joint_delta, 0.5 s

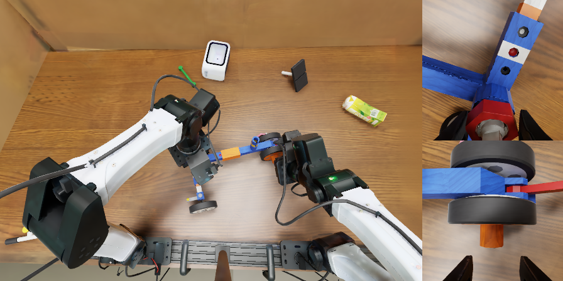R joints 18 65 28 -25 -2 5, 248 -169 80, 47 17 -87, 26 -96 -5, 37. L joints -32 98 71 -65 -1 114, 253 96 114, 0 2 -100, -54 84 2, 36. Camera 42 6 748, 38 5 -92, 2 -100 -5

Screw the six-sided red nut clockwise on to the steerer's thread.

R500500500500500500501 L501504507498506498498
